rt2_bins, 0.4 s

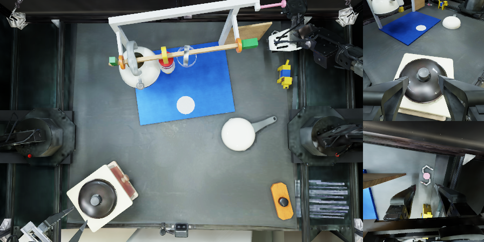R 323 -344 39, 34 6 -94, 16 -99 -1, 50. L -221 285 185, 61 -60 -52, -70 -71 -1, 46. Camera 3 -10 870, 6 1 -100, 0 -100 -1

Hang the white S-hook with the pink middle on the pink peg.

0 128 127 119 128 129 128 49 128 128 128 128 128 128 65
